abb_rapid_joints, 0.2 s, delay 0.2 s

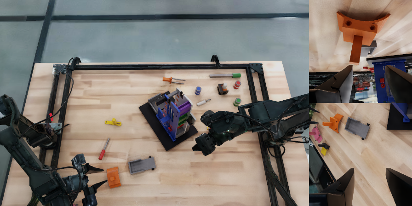R joints 11 69 51 -30 -3 67, -72 -132 190, -17 64 -75, 50 -59 -63, 36. L joints -60 92 41 -32 -51 105, -154 212 88, 31 -73 -61, 93 36 5, 37. Camera -310 11 1041, 43 1 -90, 0 -100 -1
T_ROB_R: MoveAbsJ [11.0,69.3,50.8,-30.3,-3.1,67.2], vmax, fine, tool0;
T_ROB_R: g_MoveTo 36.2;
T_ROB_L: MoveAbsJ [-60.5,91.6,41.4,-31.7,-51.1,104.6], vmax, fine, tool0;
T_ROB_L: g_MoveTo 36.8;

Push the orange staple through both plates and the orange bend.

T_ROB_R: MoveAbsJ [12.9,72.9,50.8,-25.5,-3.1,63.1], vmax, fine, tool0;
T_ROB_R: g_MoveTo 36.8;
T_ROB_L: MoveAbsJ [-57.4,88.6,42.0,-33.0,-47.8,104.0], vmax, fine, tool0;
T_ROB_L: g_MoveTo 37.3;
